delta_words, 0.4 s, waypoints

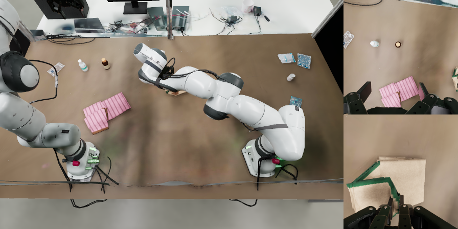R -22 993 750, 48 87 12, 82 -49 29, 13. L -502 598 837, 3 100 6, 99 -4 12, 88. Camera 1099, -2 90 43, 100 2 0

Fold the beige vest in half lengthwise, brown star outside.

R left 6 down 11 away 1 tipaway 2 cw 2 close 13
